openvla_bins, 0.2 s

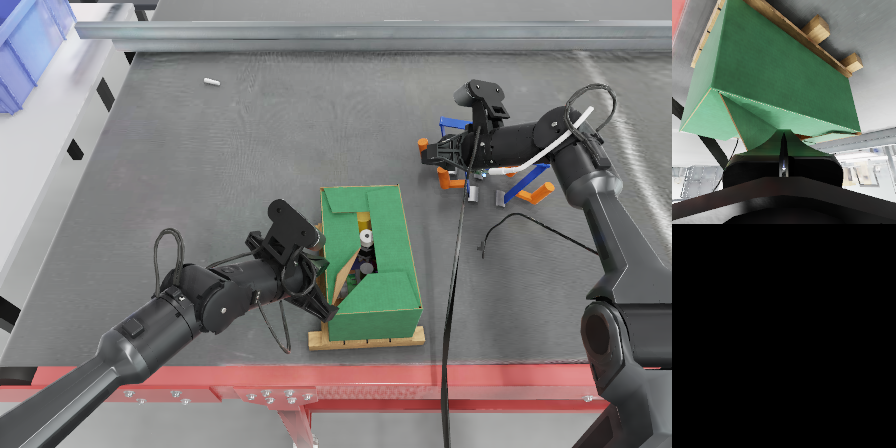R 163 -112 727, -57 -2 82, -82 7 -57, 0. L -25 62 643, 53 -7 85, -69 -61 39, 0. Camera 746, -1 -57 -82

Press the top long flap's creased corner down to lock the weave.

128 128 128 128 128 128 0 138 134 125 126 129 126 0
